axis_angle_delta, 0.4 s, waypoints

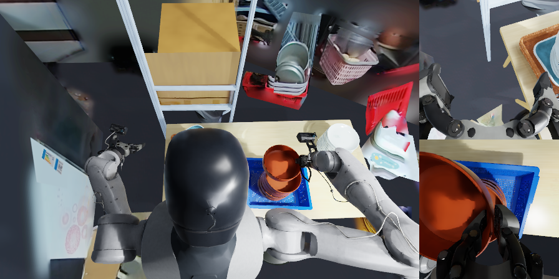R 318 -443 281, 37 11 -92, 3 -99 -11, 10. L 457 339 253, 78 -23 -58, -28 -96 -1, 121. Camera -43 -7 1246, 45 -3 -89, -3 -100 2

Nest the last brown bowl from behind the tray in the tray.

right position: -4.0 -2.9 -1.2; rotation: -0.43 0.00 -0.90 1.3; gripper: 0.0
